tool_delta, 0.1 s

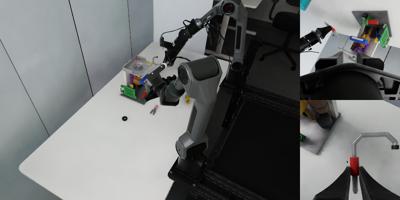R 88 749 1099, -44 90 9, 4 -8 100, 15. L 35 655 801, -16 44 89, -80 46 -38, 27. Camera 851, 0 69 73, 100 0 0

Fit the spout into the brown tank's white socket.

R497462487498511501485 L514494509513499485499
